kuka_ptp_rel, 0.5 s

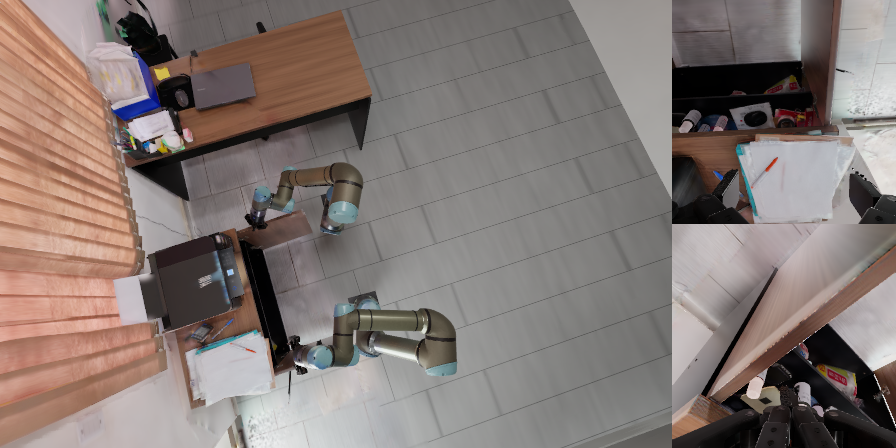R joints 64 -98 137 -145 -64 -71, 472 -257 14, 40 29 -87, -73 67 -11, 0. L joints 73 -126 113 -103 -82 -14, 375 372 290, 46 3 -89, -1 100 3, 88. Camera 129 156 1727, -5 -19 -98, -97 25 0

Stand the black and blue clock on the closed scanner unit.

R: PTP_REL {A1 -17.34, A2 -6.34, A3 2.78, A4 18.26, A5 5.98, A6 -20.22}
